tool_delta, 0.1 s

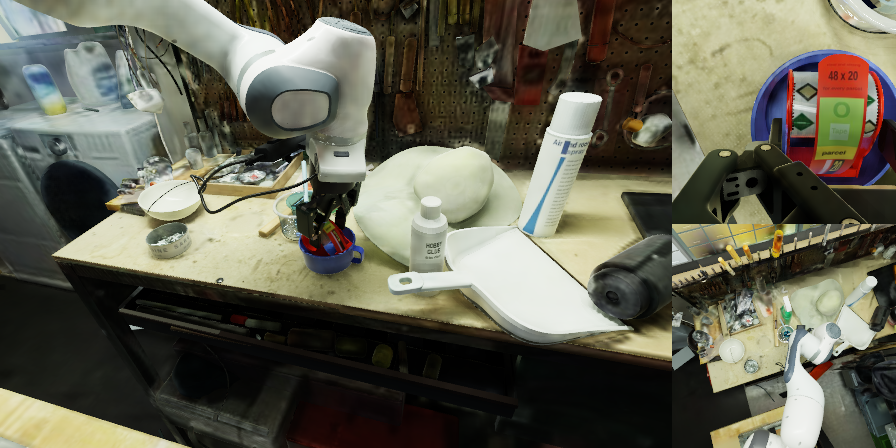R -43 366 521, -15 98 13, 64 0 77, 67. Camera 425, -4 55 83, 100 8 0

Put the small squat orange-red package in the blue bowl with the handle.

R500498498500500500499
